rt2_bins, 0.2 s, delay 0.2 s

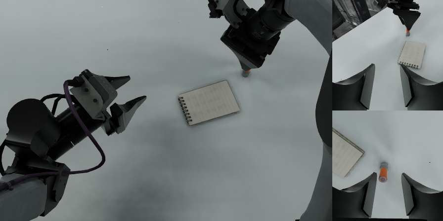R 422 -168 54, 18 30 -94, 86 -50 0, 45. L 293 79 148, 66 -75 -2, -74 -65 -17, 45. Camera 0 1 702, 41 2 -91, 1 -100 -2

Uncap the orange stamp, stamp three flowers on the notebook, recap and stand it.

0 127 128 126 128 129 128 124 128 128 128 128 128 128 121
